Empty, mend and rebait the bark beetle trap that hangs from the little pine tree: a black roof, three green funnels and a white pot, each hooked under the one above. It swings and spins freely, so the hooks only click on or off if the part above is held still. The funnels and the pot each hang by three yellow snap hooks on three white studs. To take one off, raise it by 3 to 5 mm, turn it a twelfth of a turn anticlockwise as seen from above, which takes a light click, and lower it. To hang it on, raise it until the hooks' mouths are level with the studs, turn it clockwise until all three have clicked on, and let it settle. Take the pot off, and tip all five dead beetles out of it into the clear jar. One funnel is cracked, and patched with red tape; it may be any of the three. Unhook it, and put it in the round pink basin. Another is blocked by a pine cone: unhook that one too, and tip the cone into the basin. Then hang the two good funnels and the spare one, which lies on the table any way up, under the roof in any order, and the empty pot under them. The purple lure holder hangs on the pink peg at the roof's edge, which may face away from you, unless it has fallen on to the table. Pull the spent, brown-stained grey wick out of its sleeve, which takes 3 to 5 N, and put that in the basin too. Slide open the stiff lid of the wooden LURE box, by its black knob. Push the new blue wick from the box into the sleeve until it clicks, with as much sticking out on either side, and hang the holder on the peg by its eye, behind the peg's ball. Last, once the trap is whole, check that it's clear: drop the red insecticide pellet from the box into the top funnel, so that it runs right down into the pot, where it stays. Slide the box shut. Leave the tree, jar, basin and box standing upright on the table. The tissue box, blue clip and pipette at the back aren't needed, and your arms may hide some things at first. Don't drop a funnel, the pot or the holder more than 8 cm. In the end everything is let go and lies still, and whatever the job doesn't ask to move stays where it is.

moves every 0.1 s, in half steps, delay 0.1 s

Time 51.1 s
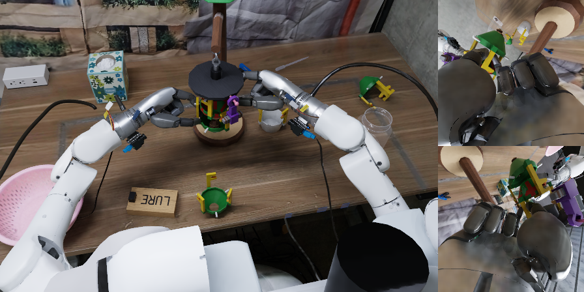C551 R507665423413549502498500400008e604688316 L487679419586550488515498599008e422662313

hold
hold
hold
hold
L500500498498500502495
L500496498496500501495
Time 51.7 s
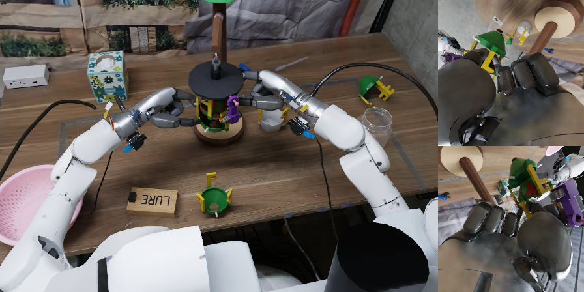C551 R507665423413549502498500400008e604688316 L487679419586550488515498599008e422662312

L501492496494500501495
L503490496
L503492493498490500495
L504494491500478500495
L505498487500472500495
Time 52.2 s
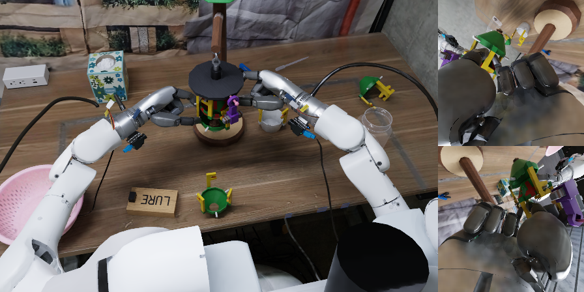C551 R507665423413549502498500400008e604688316 L487678418586550490510502599008e420660308

L503498484500472500495
L505498485500472500495
L505498485502472500495
L506498487502472500495
L506498487500474500495
